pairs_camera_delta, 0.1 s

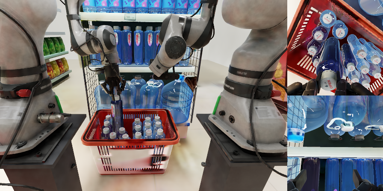R 102 -171 825, 0 -4 100, -100 1 0, 89. L -146 13 785, 12 98 18, 82 -20 54, 30. Camera 735, 1 -92 -39

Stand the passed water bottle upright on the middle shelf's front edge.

R: position x=-49 y=+82 z=-22 rotation rx=+0.5 ry=-0.3 rz=+0.8 | L: position x=-5 y=-96 z=-43 rotation rx=+2.1 ry=-4.7 rz=-1.0 grip=-30
